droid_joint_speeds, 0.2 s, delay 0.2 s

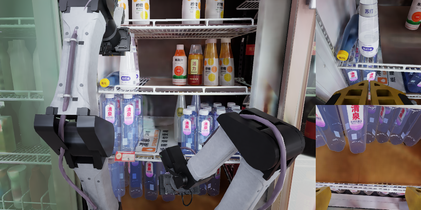R joints 36 69 17 10 29 18, 277 -37 192, 81 0 -59, 6 -100 8, 81. L joints 1 71 137 -87 -1 -1, 206 150 658, 93 4 -37, 4 -100 1, 0. Camera -432 -16 651, 97 7 -22, 8 -100 0

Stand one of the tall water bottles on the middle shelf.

[0.15, 1.09, -0.06, 1.29, 0.20, 0.03, 0.15, 0.14, -0.02, -0.04, 0.03, 0.14, 0.04, 1.00]
